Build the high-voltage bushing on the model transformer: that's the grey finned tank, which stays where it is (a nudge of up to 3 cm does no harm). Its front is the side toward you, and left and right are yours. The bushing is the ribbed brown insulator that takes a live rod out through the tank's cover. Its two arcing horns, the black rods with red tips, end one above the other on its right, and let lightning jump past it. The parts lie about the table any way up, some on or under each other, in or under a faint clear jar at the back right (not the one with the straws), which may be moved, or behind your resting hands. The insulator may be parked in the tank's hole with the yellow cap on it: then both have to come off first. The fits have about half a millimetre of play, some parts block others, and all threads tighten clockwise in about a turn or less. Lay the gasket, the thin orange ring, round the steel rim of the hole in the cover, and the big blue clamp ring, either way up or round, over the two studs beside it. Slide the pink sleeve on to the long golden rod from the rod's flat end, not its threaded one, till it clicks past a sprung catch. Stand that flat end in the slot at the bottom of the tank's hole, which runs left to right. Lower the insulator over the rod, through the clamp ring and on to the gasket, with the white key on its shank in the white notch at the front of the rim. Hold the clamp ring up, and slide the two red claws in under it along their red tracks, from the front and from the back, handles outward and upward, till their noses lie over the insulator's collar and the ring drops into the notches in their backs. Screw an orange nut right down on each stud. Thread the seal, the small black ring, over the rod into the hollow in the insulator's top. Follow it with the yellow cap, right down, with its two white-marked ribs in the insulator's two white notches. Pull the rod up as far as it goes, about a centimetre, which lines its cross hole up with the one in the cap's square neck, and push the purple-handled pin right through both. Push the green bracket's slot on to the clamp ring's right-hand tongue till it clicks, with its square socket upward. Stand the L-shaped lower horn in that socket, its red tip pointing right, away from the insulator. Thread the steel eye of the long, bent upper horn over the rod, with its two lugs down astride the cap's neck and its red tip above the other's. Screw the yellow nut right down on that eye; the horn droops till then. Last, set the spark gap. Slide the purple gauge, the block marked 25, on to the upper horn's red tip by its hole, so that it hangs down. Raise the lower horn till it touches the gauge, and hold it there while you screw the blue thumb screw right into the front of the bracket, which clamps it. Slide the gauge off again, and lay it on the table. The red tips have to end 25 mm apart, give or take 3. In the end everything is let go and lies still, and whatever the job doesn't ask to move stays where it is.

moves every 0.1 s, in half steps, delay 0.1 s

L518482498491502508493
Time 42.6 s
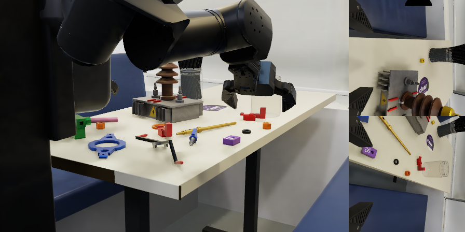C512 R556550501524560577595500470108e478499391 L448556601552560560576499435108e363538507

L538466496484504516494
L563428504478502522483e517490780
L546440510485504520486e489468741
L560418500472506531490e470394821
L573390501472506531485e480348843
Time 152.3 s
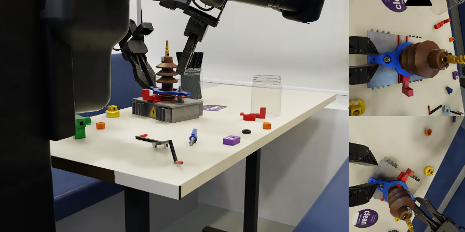C512 R509533571471585544528463589038e570484470 L480553620538582457426500433020e394494594

R578514484515554526500
R589530496513556527506
R593544502513554527505
R602558511513556527507
R605566513512556528505e484520455
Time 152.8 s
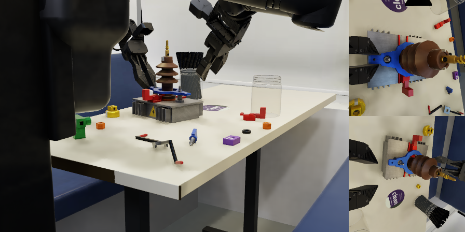C512 R529536570480569569574464557046e569487446 L480553620538582457426500433020e394494594

R604568515512556528506e484532470
R604568515513556527500
R598568516513554527506
R599568515512554528505
R593562517513552527506
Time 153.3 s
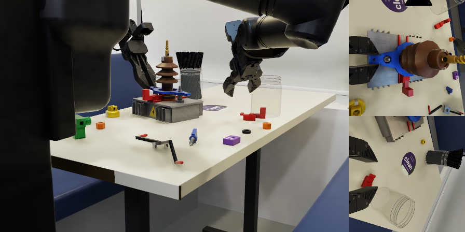C512 R557551576506555583598483504055e565496439 L480553620538582457426500433020e394494594

R590558516512548525500
R563544511509534518500
R542528508505524511500e477544508
R517512503502510506500e485526503
R506504501
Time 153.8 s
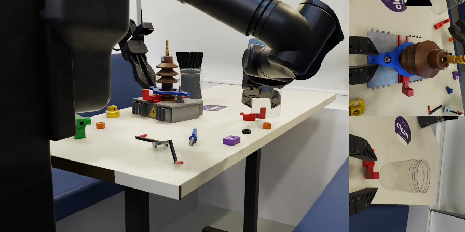C512 R574561580524550583596500473059e560508442 L480553620538582457426500433020e394494594

hold
hold
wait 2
R501502502502500499494
R502502503503500498494
R504506509507500496478
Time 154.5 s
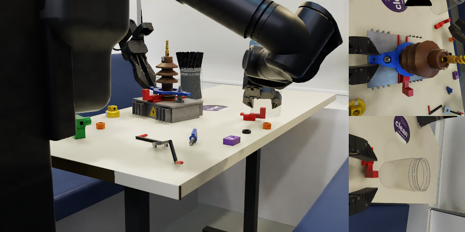C512 R575561580524549584596500472057e559510442 L480553620538582457426500433020e394494594

R504512514509498496481
R503518519506498498482
R506520523502500499490
R502508518500500500495
R502500506
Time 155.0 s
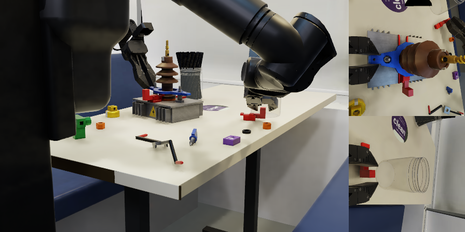C512 R576564584525545586596499473034e557513445 L480553620538582457426500433020e394494594

R500498500500500500474
R500500500500500500474
R500500500500500500480
R500500500500500500490
R500500500500500500490
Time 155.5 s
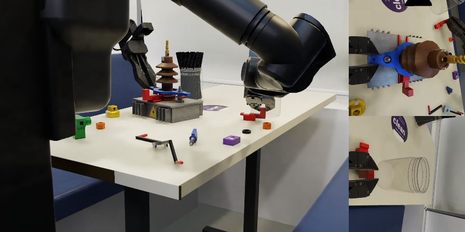C512 R576564585525545586596499473018e557514446 L480553620538582457426500433020e394494594

R500500500500500500490
R500486500
R498472501
R472460531500484500490
R445456558502466499490
R427462581501456497490
R419474588499452498490
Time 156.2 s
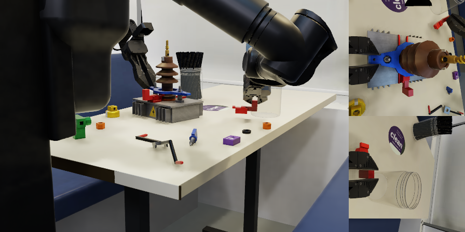C512 R570559590514546588599499485018e559512448 L480553620538582457426500433020e394494594

R415474593497450499490e494514591
R418472594497450499490e489510602
R418470596500452500490
R418470596500452500490
R414474594499450498490
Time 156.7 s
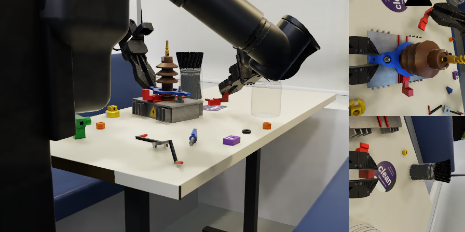C512 R545555613470549582594500535018e556513474 L480553620538582457426500433020e394494594

R417472595499450498490
R422478574499458498490
R426482552499468498490
R453492520499484498490
R477496501
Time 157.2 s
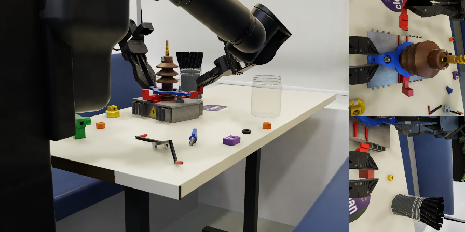C512 R525551630443550565575500566018e548507500 L480553620538582457426500433020e394494594

R494498494e497512492
R498500497e495510496
R496494501
R496496501
R496496501
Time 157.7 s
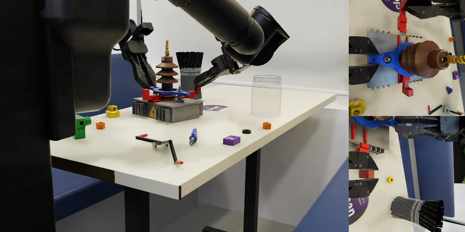C512 R523551629443551564575500567018e548508500 L480553620538582457426500433020e394494594

R497496499
R498496501
R498496501
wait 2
R498496501
R498496501
R500490493505498504490
R500484486509498506490
R499490481507500503490
R493496486
R492496491
R498498497
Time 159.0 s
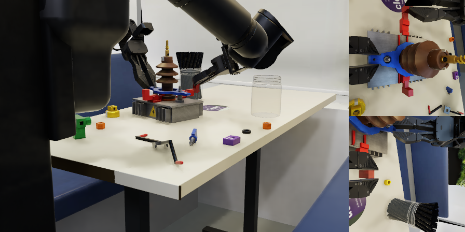C512 R522549627441547566574499567018e549509496 L480553620538582457426500433020e394494594

hold
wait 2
R499500496
R499500491
R497500492
R496500493
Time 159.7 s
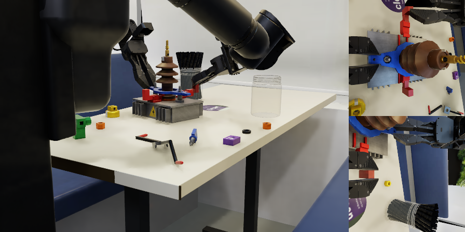C512 R522549625441547566574498567018e550510495 L480553620538582457426500433020e394494594

R491500494
R494500494
R494498494
R494498494
R494500494
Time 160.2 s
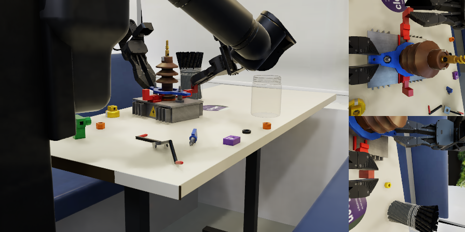C512 R520549624441547566574498567018e550511493 L480553620538582457426500433020e394494594

R494500494
R493500493
R494498494
R493500493
R492502491
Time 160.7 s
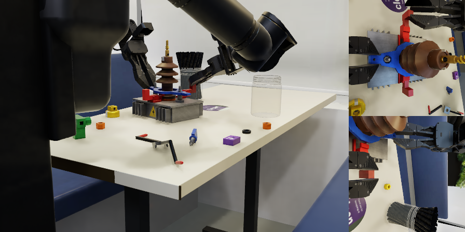C512 R519549623441546566574498567018e551511492 L480553620538582457426500433020e394494594

R493502493
R494502494
R493500493
R494500492
R494500492
